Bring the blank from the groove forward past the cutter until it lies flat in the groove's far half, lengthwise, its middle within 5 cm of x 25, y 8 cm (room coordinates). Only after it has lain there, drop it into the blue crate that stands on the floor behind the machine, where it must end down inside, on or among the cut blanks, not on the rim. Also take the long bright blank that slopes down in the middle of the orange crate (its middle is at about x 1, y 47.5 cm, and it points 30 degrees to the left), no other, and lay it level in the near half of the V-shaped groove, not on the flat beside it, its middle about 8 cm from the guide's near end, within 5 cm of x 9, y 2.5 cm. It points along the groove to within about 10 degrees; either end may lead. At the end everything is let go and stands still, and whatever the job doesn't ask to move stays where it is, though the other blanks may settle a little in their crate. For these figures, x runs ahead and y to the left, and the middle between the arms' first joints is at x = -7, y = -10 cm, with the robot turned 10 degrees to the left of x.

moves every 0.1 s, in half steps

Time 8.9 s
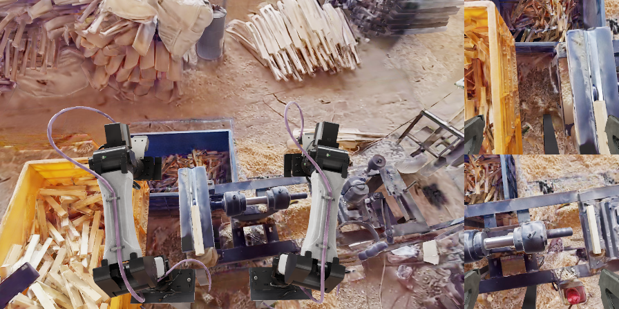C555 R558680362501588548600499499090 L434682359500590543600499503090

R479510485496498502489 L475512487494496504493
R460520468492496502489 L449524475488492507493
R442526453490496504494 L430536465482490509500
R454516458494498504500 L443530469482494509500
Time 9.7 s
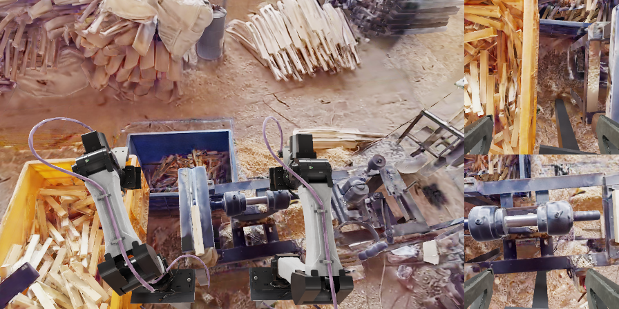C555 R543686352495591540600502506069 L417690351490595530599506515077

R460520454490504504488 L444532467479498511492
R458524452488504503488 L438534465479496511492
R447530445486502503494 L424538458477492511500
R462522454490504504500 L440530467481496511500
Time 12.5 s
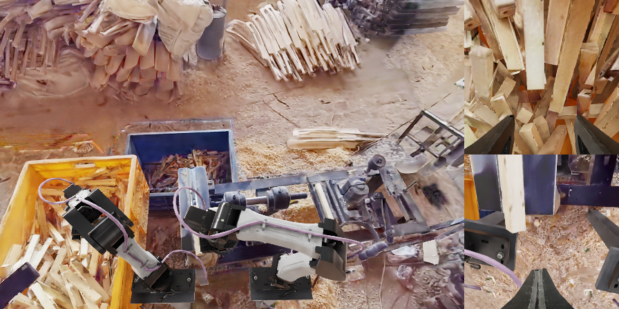C555 R487715310484599505598515515000 L373749323466589468590541518044

R459530478490502502500 L483534485490500508500
R463526482492502502500 L482508491496500508500
R467526484492500500500 L484498493496500506500
R473522485494500500500 L490498492496498504500
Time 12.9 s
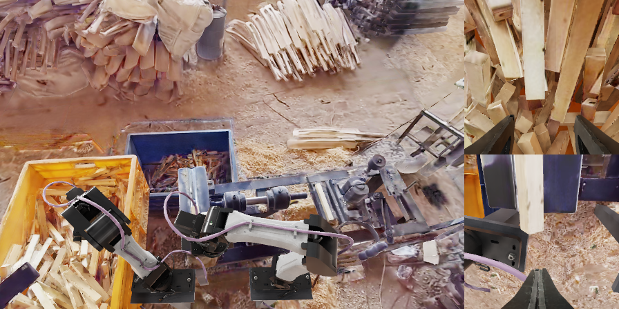C555 R482719308484599501598516514000 L372751323464587468589543517044

R479518487 L494500490494498502500
R483514487496500500500 L494500490494498502500
R485514487 L496500490
R487514487494500498500 L496500494
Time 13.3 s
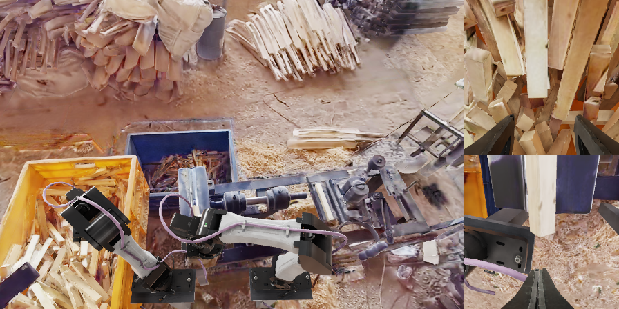C555 R478721307483599500598517514000 L371751322463587466588544517044

R487514487494498498500
R489512489494498498500
R492506492
R494502492
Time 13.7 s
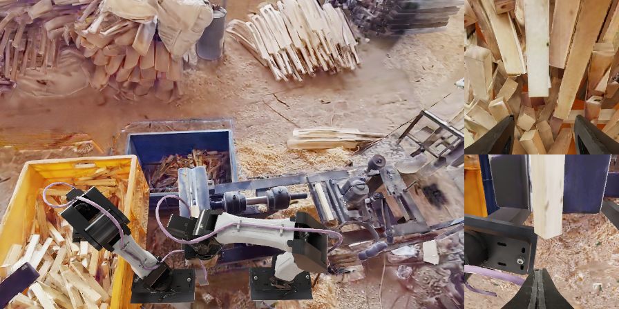C555 R477723306484599498598516514000 L371751322463586465588544516044

R498500492
R498498492
R498498494
R500500494
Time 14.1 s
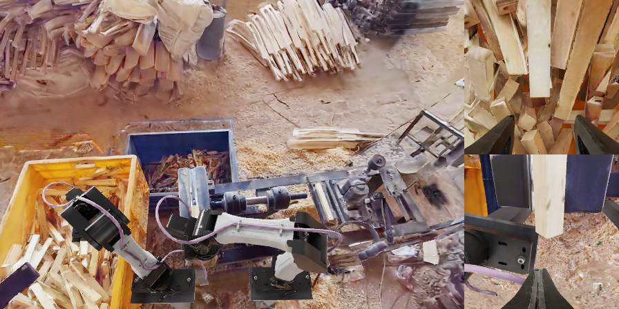C555 R477723306484599498598516514000 L371751322463586465588545517044

R500498494
R500496496
R500496498
hold
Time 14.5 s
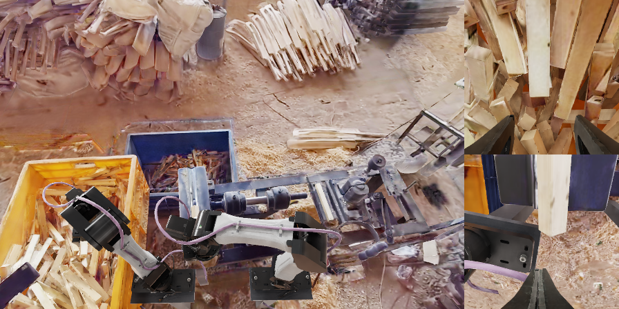C555 R476723306483599498597517515000 L371751322463586465588544516044

hold
hold
hold
hold
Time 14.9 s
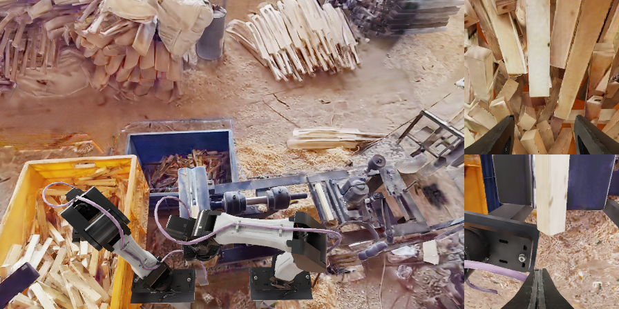C555 R476723305484599497598516514000 L371751322463586465588544516044

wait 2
R500520494500500500504 L484522491
R503540488 L467546482500498502500
R505546486 L465548484
R507554488 L470538491
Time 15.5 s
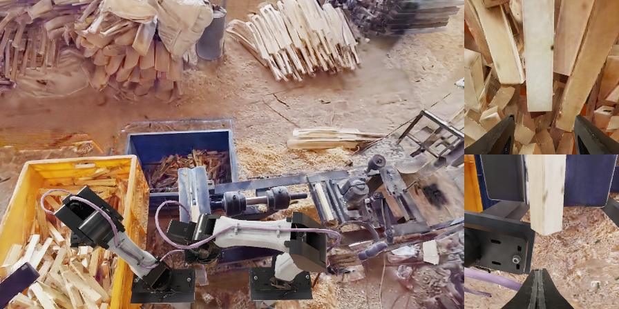C555 R477727304485599497598515515000 L368757319465586463588543518044

R500556492 L476524499504502506500
R498556496 L480522499504502506500
R498554500 L484528493
R494534504 L488530491
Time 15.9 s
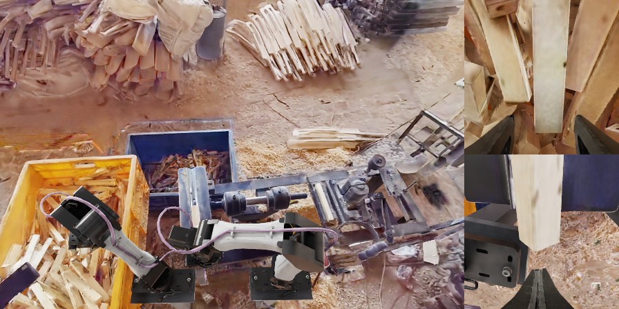C555 R478734303486599496598514514000 L364761318463586464588545518044

R496520502 L491530490
R495512516 L496522492
R497510530 L500516496
R498512546506500500500 L500510500
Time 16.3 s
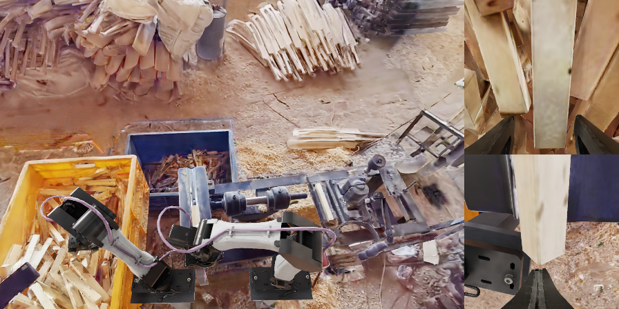C555 R477736305485599497598515513000 L363763317464586463588545518044

R493508558510498500500 L500508502
R487502563514496505500 L500508502
R484502571516496505500 L500508502
R486502575518496503500 L500506502504502500494
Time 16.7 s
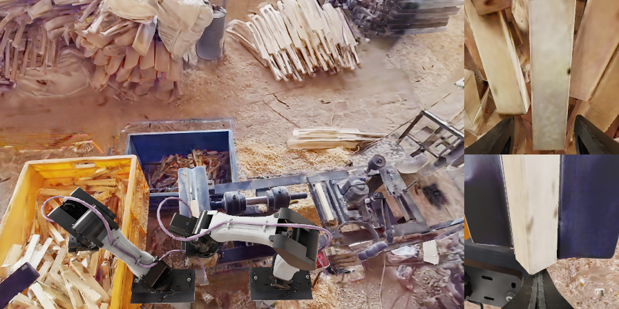C555 R476736312484599499598516513000 L363763316463586464587545517043

R486504579520498503500 L500504504504500500494
R486504581522498503500 L502504504502500500488
R488504584522498503500 L502502504502500498488
R486502585522496503500 L504502504502500498488
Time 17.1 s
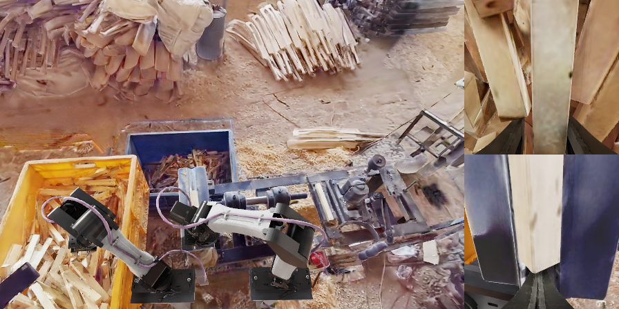C555 R474736322483598504598516512000 L363764317463586464587546518027

R486504589522496501500 L504502502502500498488
R486502587520496501500 L502500502500500498488
R486502587520496503500 L502500500500500500488
R488502588520498503500 L502500500500500500494
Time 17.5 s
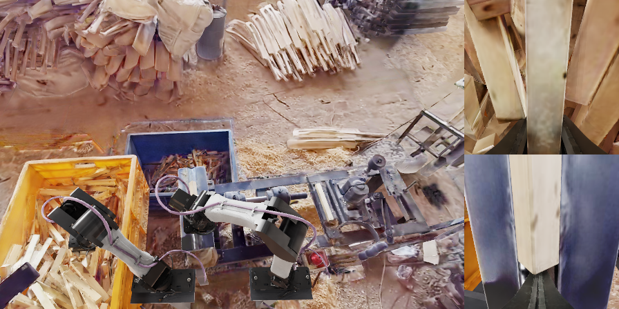C555 R472737334483598510598516513000 L363764317463586465588545517022

R488502588520498503500 L502500500500498500494
R486500587520496503500 L502500498500498500494
R486498587520496503500 L502500498500498500504
R486498587520496503500
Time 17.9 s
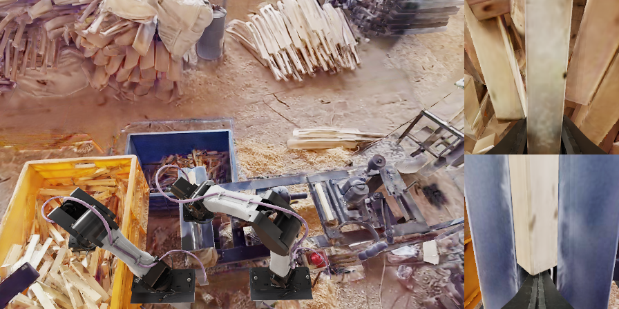C555 R471737345482597516598516513000 L363764317463586465588545517022

R486500587520496501500
R489486564516496501500
R496470542512496501500
R499464526510496500540
